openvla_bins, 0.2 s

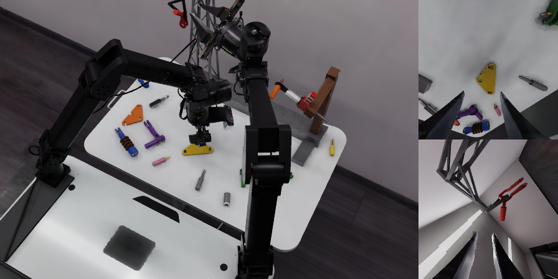R -29 -308 1150, -73 -64 24, -56 76 33, 26. L -32 -13 1434, 1 56 83, 12 82 -56, 64. Camera 1233, 0 -57 -82

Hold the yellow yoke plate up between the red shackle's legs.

128 128 128 128 128 128 80 128 128 128 128 129 128 185
